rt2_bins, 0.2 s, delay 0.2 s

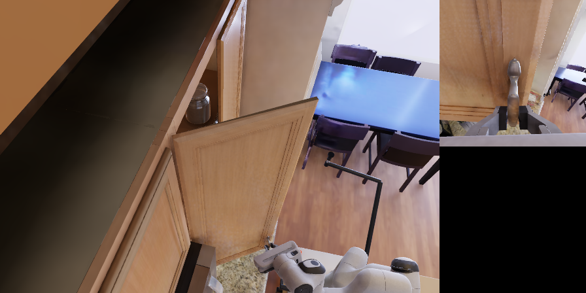R 432 85 602, 53 -68 -52, -78 -62 3, 14. Camera 512 644 2039, 16 -58 -80, -96 -26 0

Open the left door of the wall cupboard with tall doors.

0 126 131 128 128 128 126 255
